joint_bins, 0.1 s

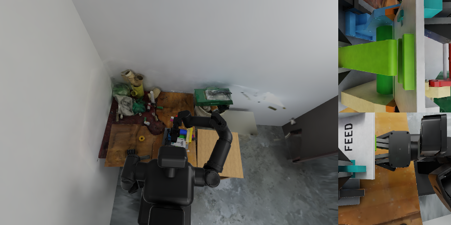R joints 77 -157 -59 -101 -16 -18 64, 306 -14 199, -32 4 -95, 8 100 1, 9. L joints 12 15 -61 -102 6 3 57, 280 -53 82, 94 -8 -32, -9 -100 -2, 26. Camera -85 14 1424, 47 2 -88, 9 -100 2

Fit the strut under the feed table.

128 128 128 128 128 128 128 0 128 128 128 128 128 128 128 23
